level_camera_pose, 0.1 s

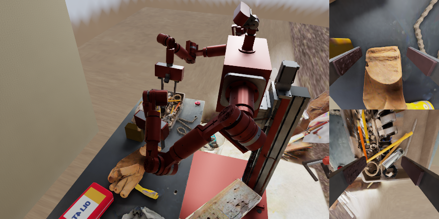R 19 771 1136, -3 100 -7, -93 0 36, 72. L -52 823 769, 8 99 11, 81 0 -59, 94. Camera 865, 0 63 78, 100 1 0
R505693534497600493407500536072 L487706442508599511581500441094

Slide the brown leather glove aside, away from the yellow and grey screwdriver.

R505693534497600493407500536071 L487711443508599511580500440094
